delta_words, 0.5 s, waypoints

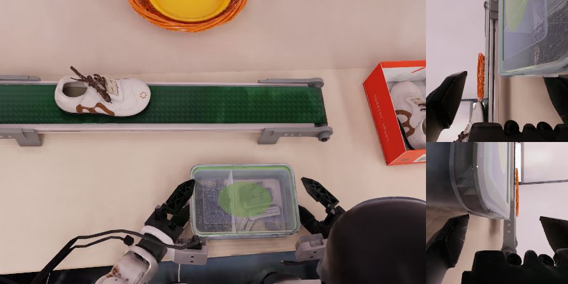R 260 784 251, -63 20 75, -2 -97 24, 82. L 51 778 236, 53 18 83, 2 97 -22, 81. Camera 852, 11 91 40, 99 -12 0

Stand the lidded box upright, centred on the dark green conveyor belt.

R left 14 up 2 tipaway 0 open 1 L right 14 away 4 tipaway 0 open 1
